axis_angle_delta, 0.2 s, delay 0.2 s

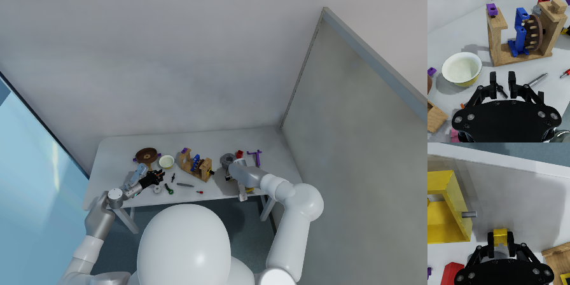R 579 -183 20, 33 9 -94, -29 96 -1, 19. L 556 193 132, 69 -66 -29, -69 -73 1, 15. Camera -57 -51 1142, 63 -3 -78, -3 -100 1

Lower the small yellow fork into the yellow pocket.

right position: 0.0 0.0 3.4; rotation: -0.44 -0.68 -0.58 0.1; gripper: 0.0
left rotation: 0.76 -0.32 0.56 0.1; gripper: 1.4
